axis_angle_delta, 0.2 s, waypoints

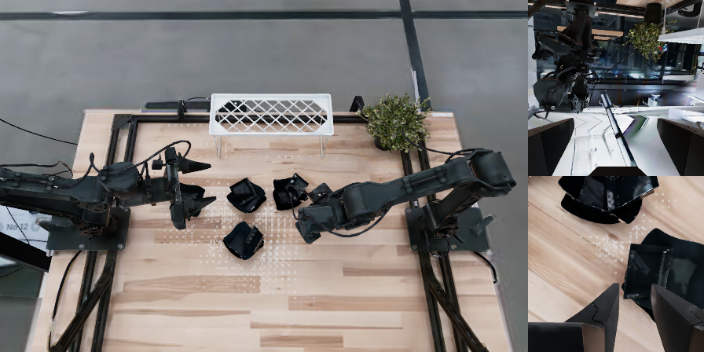R 13 -146 122, 35 15 -92, 55 -83 8, 21. L 38 136 259, 20 -98 -6, 98 21 -6, 80. Camera -303 10 1049, 41 0 -91, 0 -100 0

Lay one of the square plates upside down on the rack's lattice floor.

right position: -0.1 0.7 -1.5; rotation: -0.60 0.40 -0.69 10.4; gripper: 2.0
left rotation: 0.54 0.14 0.83 0.1
